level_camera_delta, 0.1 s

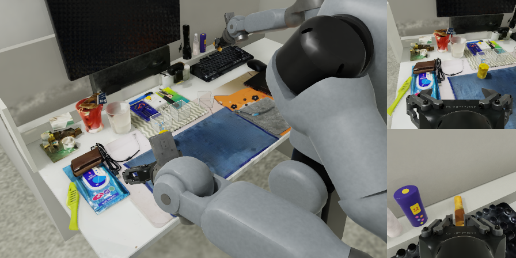R 126 683 1462, -22 65 73, 96 0 29, 21. L -117 561 532, -37 57 73, 88 -3 47, 102. Camera 750, 0 65 76, 100 0 0

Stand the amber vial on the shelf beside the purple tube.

R501485494500500500479
